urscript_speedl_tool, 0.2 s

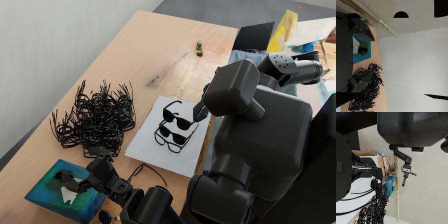R 128 839 660, -54 24 -81, -83 -2 55, 7. L -311 749 406, -82 25 52, 54 2 84, 108. Camera 1008, 0 77 64, 100 -1 0

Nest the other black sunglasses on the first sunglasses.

speedl(in_tool([-0.026, -0.008, 0.008, 0.00, 0.00, 0.00]), a=5) # right
rq_move(255) # right
speedl(in_tool([0.000, 0.000, 0.000, 0.00, 0.00, 0.00]), a=5) # left
rq_move(0) # left
